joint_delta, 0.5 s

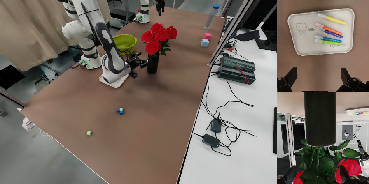R joints -21 20 -2 -137 87 87 24, 500 -435 221, 32 95 1, -95 32 2, 89. L joints -51 -16 3 -142 17 135 121, 358 198 267, 26 0 -97, -1 100 0, 88. Camera 820 -1090 765, -30 50 -81, 87 49 -2

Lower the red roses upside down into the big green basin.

R563498555502592571500500 L500500500500500500500501
